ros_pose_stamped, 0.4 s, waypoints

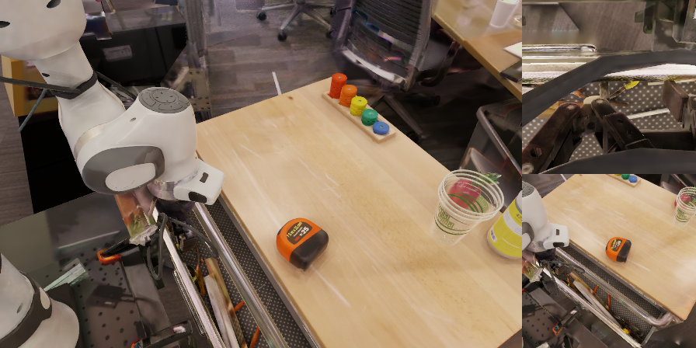R 280 92 -65, -11 1 -99, -3 100 1, 54. Camera 234 -357 595, 31 59 -74, 89 -46 0
pose: {position: {x: 0.2798, y: 0.0924, z: -0.0653}, orientation: {x: 0.014, y: -0.998, z: -0.003, w: 0.053}}
gripper: {position: 0.0538}

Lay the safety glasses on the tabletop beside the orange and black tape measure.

pose: {position: {x: 0.2810, y: 0.0899, z: -0.0963}, orientation: {x: 0.016, y: -0.998, z: 0.002, w: 0.055}}
gripper: {position: 0.0535}
